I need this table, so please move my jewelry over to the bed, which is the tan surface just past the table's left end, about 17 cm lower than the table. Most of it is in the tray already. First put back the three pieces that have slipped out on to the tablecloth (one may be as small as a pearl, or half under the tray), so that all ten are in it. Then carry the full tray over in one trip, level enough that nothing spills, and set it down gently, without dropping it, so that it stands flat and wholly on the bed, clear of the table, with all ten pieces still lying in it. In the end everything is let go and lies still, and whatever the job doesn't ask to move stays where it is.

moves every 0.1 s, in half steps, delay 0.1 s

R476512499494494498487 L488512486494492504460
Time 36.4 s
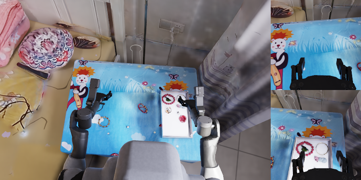C565 R570763359495561579600500506073e584750234 L455760366518559579598498479072e429751242

R452524499486488496487 L477522471490486506460
R440530498484484496492 L479526463488484506465
R438528500484484494500 L475528459486482508484
R438530498482484493500 L477528459488484508494
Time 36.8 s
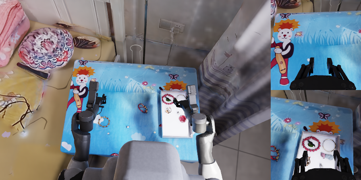C565 R559768358490570571599498516060e586749240 L450765359505567574600501492025e431752239

R440530500482484491500 L473528461488484510500
R442532500484484492500 L473530461486484510500e466490491
R440532498484484492500 L473528461486484510500e474492491
R442532498482484493500e526472571 L473526461488484510500
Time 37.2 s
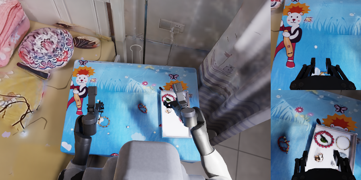C565 R544776357485580558596497529060e595744254 L443772350490574566599509506024e429750235

R442530500482484493500e520470575 L475528461488484510500
R446530502484484492500 L479530459486484508500e504500490
R442530500484484492500 L477530459486484508500e508500490
R438530498484484494500e492472572 L485518478492492504500
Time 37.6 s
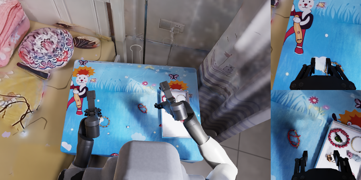C565 R534782356483586547592497539060e596739267 L438776343478578558598516516024e429750234

R440530500484484494500e488468574 L500508492
R448528502484486492500
R456524503488488494500 Le482496505
R464518501490490496500e487476544 Le476494507
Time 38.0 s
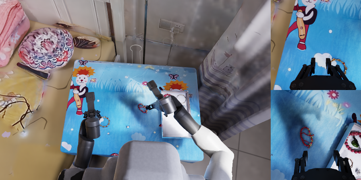C565 R522787356482592536588498548060e592735279 L438778342479580557598514516024e429750233

R482512499494494498500e501472534
R486508504496496496500
R484510500494494496500
R480508499496494498500e497476530
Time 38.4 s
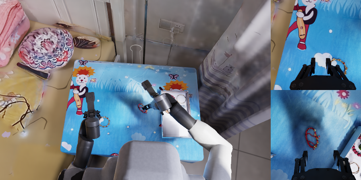C565 R518789356483594531585499552060e591731285 L438778342479579557598515516024e427749233

R486508502496496500500e505468530 Le474492509
R492508502 Le470492511
R492508502496498498500
R486506500496496498500e495474526
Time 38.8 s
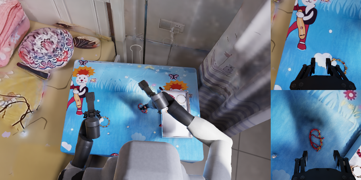C565 R515791356483595528584500554060e590727290 L438777342478579557598515516024e424749234

R486504500496496498500e499466530
R498504502
Le482494507
Le484496508
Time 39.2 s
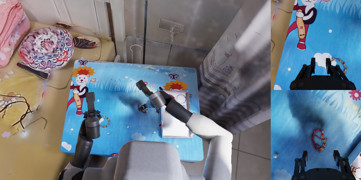C565 R514792356483595526583500556060e589724293 L438778342479579557598515516024e423749234

hold
hold
hold
hold
R498522502
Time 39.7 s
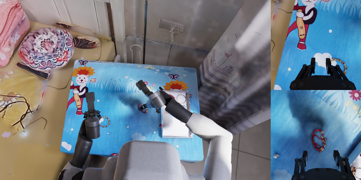C565 R513792356483595526583500556060e588724293 L438778342479579557598515516024e422748235

R494546506
R496562502
R496566502e488490514
R498556502e490486516
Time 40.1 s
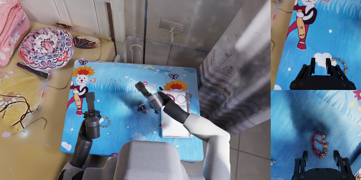C565 R511803357482595526583501555060e586724294 L438778342479579557598515516024e422748235

R504544506
R500530506
R500522502
R500516500
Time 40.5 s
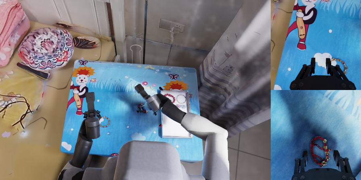C565 R512809359483595526583500556060e584723295 L438778342479579557598515516024e422748235

R500512498
R498510500
R500506498
R502504496500502500460
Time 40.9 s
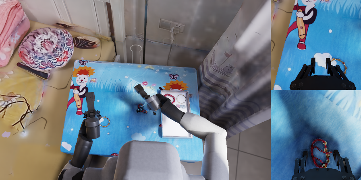C565 R511810359482595526583500556060e583723296 L438778342479579557598515516024e422748235

R504504494500502500460
R508506496500500498460e504492504
R506506498498500498464e502492506
R506502500500500498483
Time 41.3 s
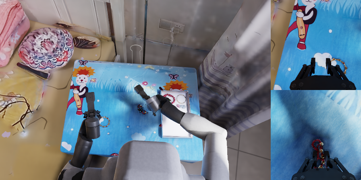C565 R511811358483595526583500555014e584723296 L438778342479579557598515516024e422748235

R502500500500500500487
R500502498500500500487
R500500500500500500487
R500484502
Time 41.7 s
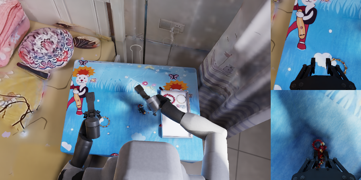C565 R511811358483595526583500555014e584723296 L438778342479579557598515516024e422748235

R500466502
R498444506
R496432506
R496432506
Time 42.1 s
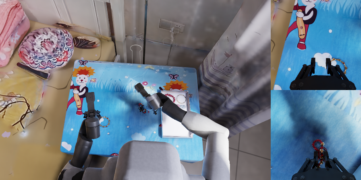C565 R511801358483595525583500555014e586720297 L438778342479579557598515516024e422748235

R496438506e515462518
R498464506e510468516
R502490508
R500506502
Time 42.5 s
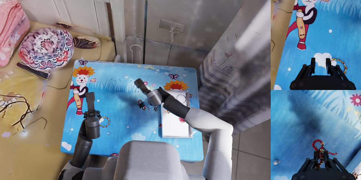C565 R511794359483595526583500555014e588716299 L438778342479579557598515516024e422748235

R498508502
R500500500
R500500500
hold
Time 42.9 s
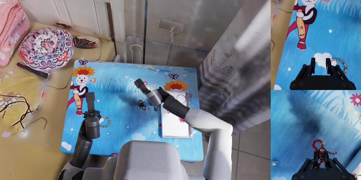C565 R511794360483595526583500555014e589717298 L438778342479579557598515516024e420747235

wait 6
R522500487500506500490 L502508498496510500500
R543498473500512500490 L504516496492520498500
R557500464500516500490 L500522492490528498500
R555498462500516500490 L500524488488534498500e392436515
R557500460500516500490e555492466 L498526488488534500500e381420524
